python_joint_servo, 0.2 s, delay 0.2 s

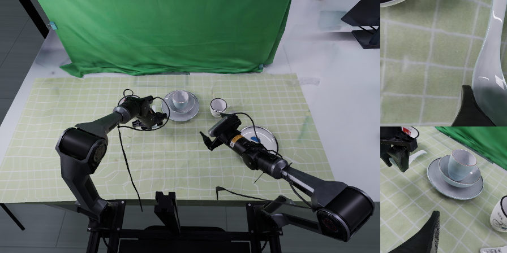R joints 34 73 -28 -3 -18 -16, 293 -93 170, 73 50 -46, 64 -73 23, 98. L joints -22 105 -65 -5 40 -30, 353 142 50, 19 -16 -97, 21 -96 20, 38. Camera -108 4 880, 48 -1 -87, 1 -100 3
right.servo_j([0.590, 1.275, -0.491, -0.056, -0.312, -0.281])
right.gripper.move(0.098)
left.servo_j([-0.386, 1.828, -1.128, -0.081, 0.707, -0.532])
left.gripper.move(0.038)

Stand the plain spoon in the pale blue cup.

right.gripper.move(0.099)
left.servo_j([-0.368, 1.844, -1.299, -0.234, 0.808, -0.747])
left.gripper.move(0.000)
